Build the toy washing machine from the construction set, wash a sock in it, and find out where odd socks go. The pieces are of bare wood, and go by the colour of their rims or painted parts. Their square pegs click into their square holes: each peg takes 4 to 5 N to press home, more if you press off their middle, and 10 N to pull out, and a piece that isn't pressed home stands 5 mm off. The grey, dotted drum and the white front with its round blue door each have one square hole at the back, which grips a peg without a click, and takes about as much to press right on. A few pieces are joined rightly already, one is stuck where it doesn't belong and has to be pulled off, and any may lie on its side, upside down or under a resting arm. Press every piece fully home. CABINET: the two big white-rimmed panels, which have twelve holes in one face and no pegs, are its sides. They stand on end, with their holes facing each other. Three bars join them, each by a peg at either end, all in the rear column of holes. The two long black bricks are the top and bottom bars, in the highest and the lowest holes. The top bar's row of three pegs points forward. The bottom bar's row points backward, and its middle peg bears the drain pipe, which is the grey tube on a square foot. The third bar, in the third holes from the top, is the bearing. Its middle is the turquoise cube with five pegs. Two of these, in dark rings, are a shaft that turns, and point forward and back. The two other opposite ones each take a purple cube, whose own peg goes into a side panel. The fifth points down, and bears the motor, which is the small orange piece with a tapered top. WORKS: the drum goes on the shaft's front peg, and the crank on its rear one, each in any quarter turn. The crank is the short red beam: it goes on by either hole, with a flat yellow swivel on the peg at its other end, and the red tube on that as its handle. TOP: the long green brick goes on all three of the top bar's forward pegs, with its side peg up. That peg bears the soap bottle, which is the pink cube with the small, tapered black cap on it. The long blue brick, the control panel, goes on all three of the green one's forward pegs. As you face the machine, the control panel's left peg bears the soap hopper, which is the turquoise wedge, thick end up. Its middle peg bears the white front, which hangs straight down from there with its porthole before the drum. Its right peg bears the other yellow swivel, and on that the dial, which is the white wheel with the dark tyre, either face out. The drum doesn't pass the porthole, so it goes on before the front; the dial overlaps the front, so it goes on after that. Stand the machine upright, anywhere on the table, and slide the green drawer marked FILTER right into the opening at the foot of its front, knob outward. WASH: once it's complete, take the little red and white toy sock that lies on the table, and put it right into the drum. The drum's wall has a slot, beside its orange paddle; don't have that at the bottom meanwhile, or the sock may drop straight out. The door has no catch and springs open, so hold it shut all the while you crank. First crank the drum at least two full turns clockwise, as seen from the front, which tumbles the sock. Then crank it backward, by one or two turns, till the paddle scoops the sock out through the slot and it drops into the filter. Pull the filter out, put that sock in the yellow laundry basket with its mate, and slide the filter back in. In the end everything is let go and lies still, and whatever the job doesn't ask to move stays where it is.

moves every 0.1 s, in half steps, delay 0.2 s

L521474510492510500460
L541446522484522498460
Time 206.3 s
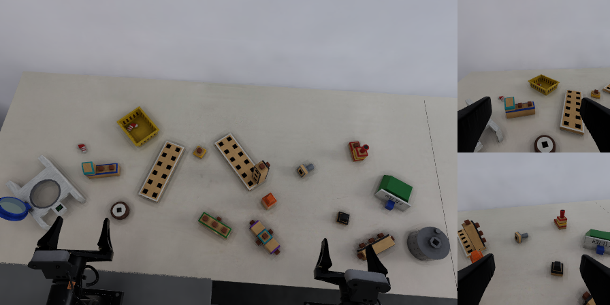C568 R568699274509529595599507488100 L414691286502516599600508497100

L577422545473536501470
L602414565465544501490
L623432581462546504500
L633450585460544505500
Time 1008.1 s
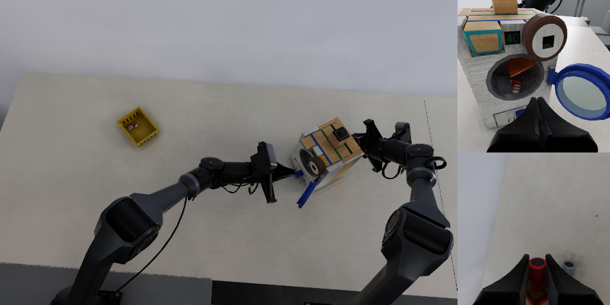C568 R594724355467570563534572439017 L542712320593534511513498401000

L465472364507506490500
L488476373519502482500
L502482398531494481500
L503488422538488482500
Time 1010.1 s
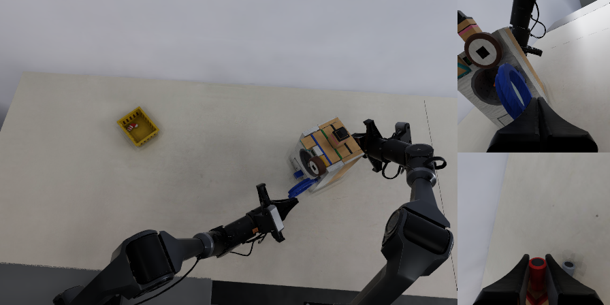C568 R594724355467570563534572439017 L544717306587515547534550421000

L510500568
L519510568
L530516563
L539516557
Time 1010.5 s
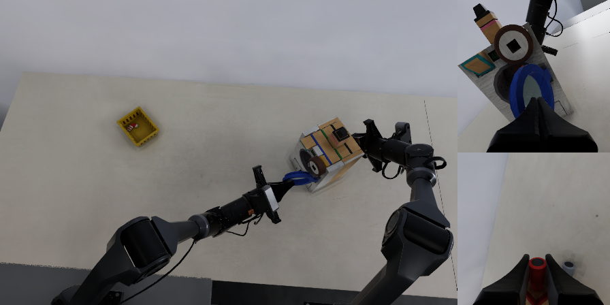C568 R594724355467570563534572439017 L543714317588512547535550421000

L550516543497504503500
L556516529497504503500
L551518521
L544518516
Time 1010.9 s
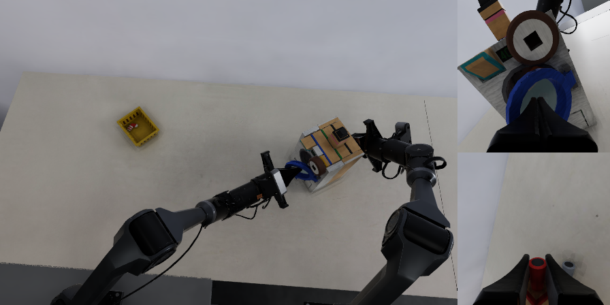C568 R594724355467570563534572439017 L549714327588512546535550421000

L534518512496502504500
L528518506496502504500
L520518500
L513518496
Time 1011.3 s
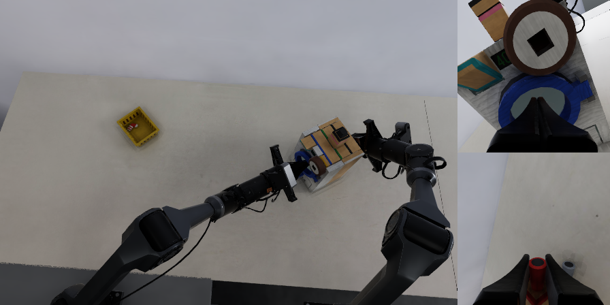C568 R594724355467570563534572439017 L555714331588512546535551421000

L509518494
L509518494
L509518494
L509518494
L509518494
L509518494
L507516493
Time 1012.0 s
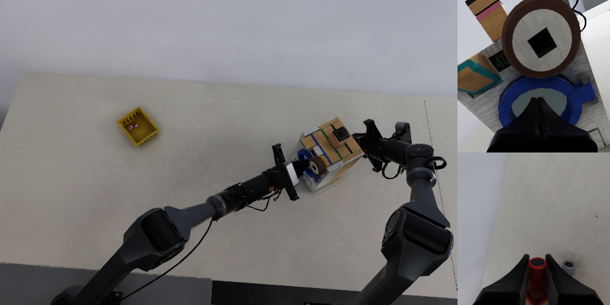C568 R594725355467570563534572439017 L556714332588512546535551421000

L506518494
L506516494
R493498504 L504516493
R487498510 L504516493
R484492518 L504516493
R484488524499500501490 L506516494
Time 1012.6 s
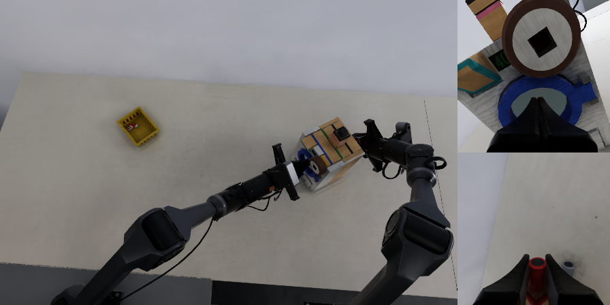C568 R594725355467570564534572439017 L556714332588512546535550421000

R480480531 L506516494
R478474532 L504516493
R480466528 L504514493
R483458522 L504514493
